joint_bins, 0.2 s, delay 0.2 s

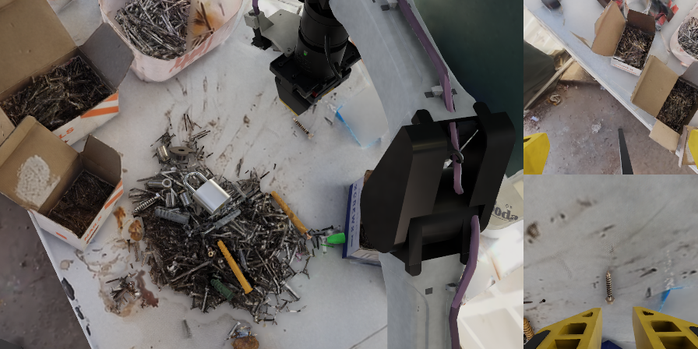R joints 30 145 134 -87 6 -29, 406 -100 58, -6 -15 -99, 85 -52 3, 20. L joints 13 76 99 -83 6 10, 275 356 328, 51 2 -86, 2 -100 -1, 94. Camera -3 -7 718, 39 -9 -92, 27 -94 21

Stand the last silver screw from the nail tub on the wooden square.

128 130 132 125 128 128 54 128 128 128 128 128 128 255
